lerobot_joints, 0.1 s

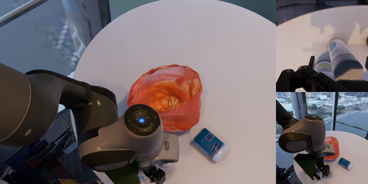R joints -59 -5 29 -156 1 152 -31, 347 -207 86, 1 0 -100, -1 100 0, 89. Camera 160 -379 995, 34 34 -87, 71 -71 0
{"j1.pos": -58.9, "j2.pos": -4.7, "j3.pos": 28.5, "j4.pos": -155.7, "j5.pos": 1.4, "j6.pos": 152.0, "j7.pos": -31.0, "grip.pos": 100}

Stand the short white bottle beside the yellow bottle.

{"j1.pos": -58.7, "j2.pos": -5.0, "j3.pos": 28.4, "j4.pos": -155.8, "j5.pos": 2.2, "j6.pos": 151.6, "j7.pos": -31.6, "grip.pos": 100}
